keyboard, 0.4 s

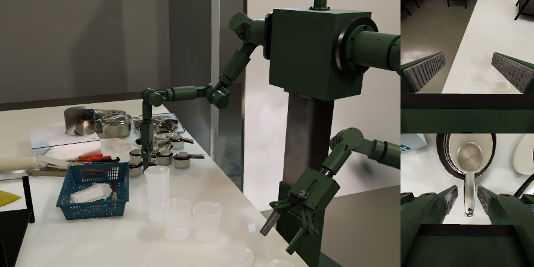R -248 815 1797, -5 100 0, 10 0 99, 42. L 187 623 899, -62 68 -40, -53 1 85, 85. Base. Camera 862, 0 34 94, 100 0 0

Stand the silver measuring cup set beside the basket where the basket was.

R> f2
